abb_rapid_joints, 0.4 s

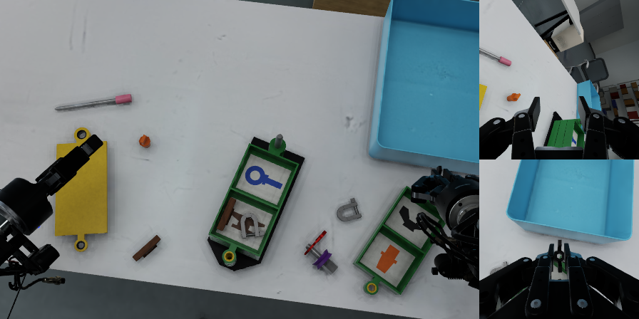R joints 85 -57 -25 105 122 -13 35, 412 -314 141, 53 -2 -85, 11 -99 9, 17. L joints 3 63 -58 -110 -131 -2 7, 382 262 196, 81 -46 -37, 9 -52 85, 52. Camera 174 -2 1019, 25 3 -97, 11 -99 0
T_ROB_R: MoveAbsJ [85.4,-57.5,-24.9,104.8,122.1,-12.9,34.8], vmax, fine, tool0;
T_ROB_R: g_MoveTo 16.7;
T_ROB_L: MoveAbsJ [3.1,63.4,-57.8,-109.7,-131.2,-2.0,7.3], vmax, fine, tool0;
T_ROB_L: g_MoveTo 51.6;

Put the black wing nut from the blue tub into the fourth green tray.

T_ROB_R: MoveAbsJ [81.6,-61.8,-29.0,112.1,113.6,-6.7,33.1], vmax, fine, tool0;
T_ROB_R: g_MoveTo 0.0;
T_ROB_L: g_MoveTo 52.2;
